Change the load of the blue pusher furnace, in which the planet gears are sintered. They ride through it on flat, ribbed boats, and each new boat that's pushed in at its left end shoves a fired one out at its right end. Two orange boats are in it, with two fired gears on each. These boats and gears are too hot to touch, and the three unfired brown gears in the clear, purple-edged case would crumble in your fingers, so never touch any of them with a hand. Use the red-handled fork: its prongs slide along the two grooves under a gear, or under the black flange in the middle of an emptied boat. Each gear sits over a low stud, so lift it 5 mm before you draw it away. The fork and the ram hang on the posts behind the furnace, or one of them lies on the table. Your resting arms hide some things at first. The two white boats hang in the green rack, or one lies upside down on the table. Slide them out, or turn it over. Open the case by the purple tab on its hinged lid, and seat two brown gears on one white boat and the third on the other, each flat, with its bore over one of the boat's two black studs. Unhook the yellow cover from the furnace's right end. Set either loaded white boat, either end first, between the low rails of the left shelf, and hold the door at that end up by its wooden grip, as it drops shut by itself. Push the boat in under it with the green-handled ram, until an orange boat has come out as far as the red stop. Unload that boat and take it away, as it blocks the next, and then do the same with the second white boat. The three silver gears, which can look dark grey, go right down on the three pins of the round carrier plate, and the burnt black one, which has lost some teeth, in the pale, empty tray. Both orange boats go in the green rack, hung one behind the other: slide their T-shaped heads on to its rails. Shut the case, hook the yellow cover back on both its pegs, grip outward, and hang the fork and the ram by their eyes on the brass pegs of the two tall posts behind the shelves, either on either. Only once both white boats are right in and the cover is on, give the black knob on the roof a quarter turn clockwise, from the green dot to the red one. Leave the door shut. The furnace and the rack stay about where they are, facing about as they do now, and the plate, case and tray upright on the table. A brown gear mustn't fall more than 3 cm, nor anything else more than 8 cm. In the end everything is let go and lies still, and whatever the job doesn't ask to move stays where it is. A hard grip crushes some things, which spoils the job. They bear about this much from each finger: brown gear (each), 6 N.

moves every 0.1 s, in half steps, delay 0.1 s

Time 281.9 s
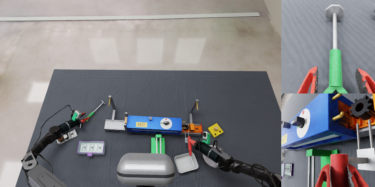C561 R567779323445554564567574496018 L400805374558549565575499434037

R497498503
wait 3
R500504498
R501512496498500500490
R501518494
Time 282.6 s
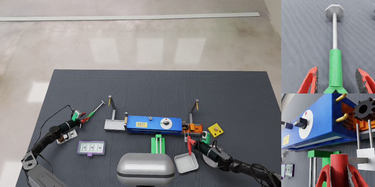C561 R566778324445553564567574497018 L400805374558549565575499434037

R501518494
R501516494
R499514494
R499514494
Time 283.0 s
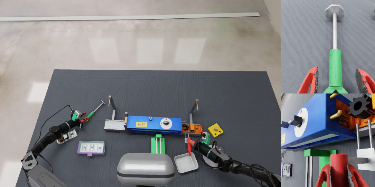C561 R567781323445554564567574496018 L400805374558549565575499434037

R499514494498500500490
R499512494
R499510496
R498510500
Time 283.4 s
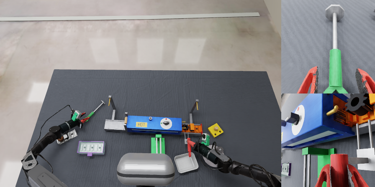C561 R567783322445554564567574495018 L400805374558549565575499434037

R498510501
R498510501
R498510501
R500510500
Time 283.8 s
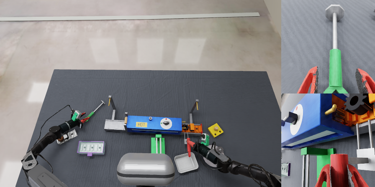C561 R567784322445554564567574495018 L400805374558549565575499434037

R498510500
R500508502
R499506506
R501506506
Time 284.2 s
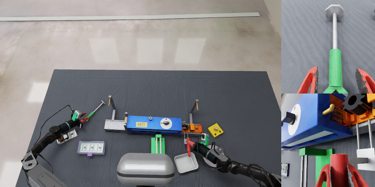C561 R567785323446554564568574495018 L400805374558549565575499434037

R499506506
R499504504
R498502501
hold
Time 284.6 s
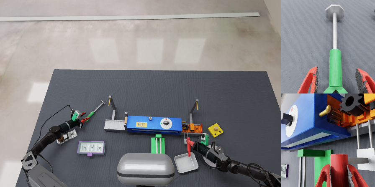C561 R567786323446555564567574494018 L400805374558549565575499434037

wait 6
R498504501
R495508503500498500490
R496506507
R500504510
R501500513
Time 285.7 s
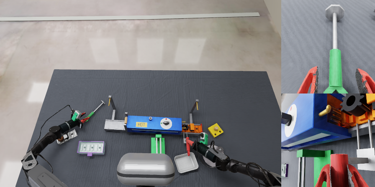C561 R566787324445554563567574495018 L400805374558549565575499434037

R499498512
R499498512
R499500512
R500500518
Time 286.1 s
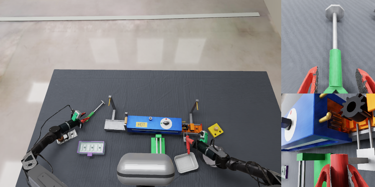C561 R567787327445555563568574495018 L400805374558549565575499434037

R498498524
R499498522
R498500518
R500500516
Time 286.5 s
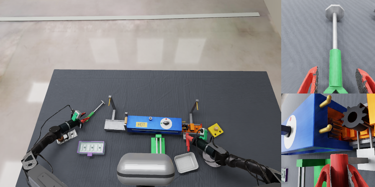C561 R567787331445555563568574495018 L400805374558549565575499434037

R500500516
R500500508
hold
hold
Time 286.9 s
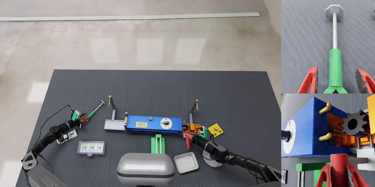C561 R567787333445554563568574495018 L400805374558549565575499434037

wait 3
R500492500
R502484499
R502478499
R499476498
